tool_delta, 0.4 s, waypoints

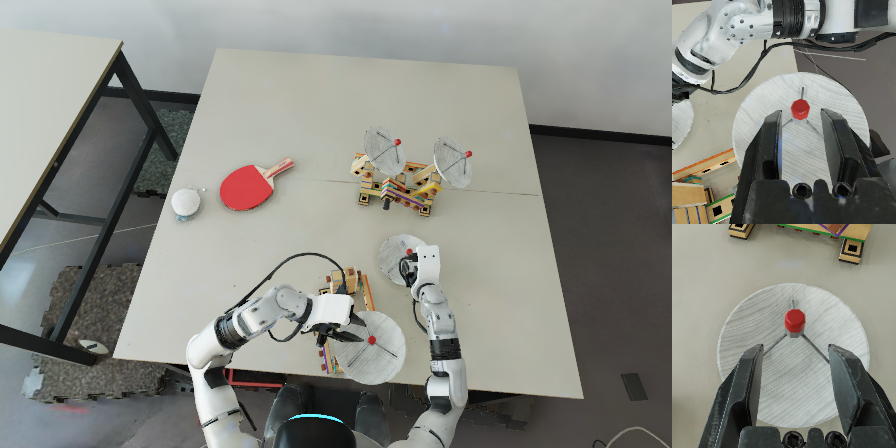R 212 929 386, -9 53 84, 100 2 9, 42. L 56 765 170, 85 49 -19, -20 -4 -98, 26. Camera 1050, 1 88 47, 100 -1 0

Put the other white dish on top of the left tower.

R509497499500502499499 L500500500
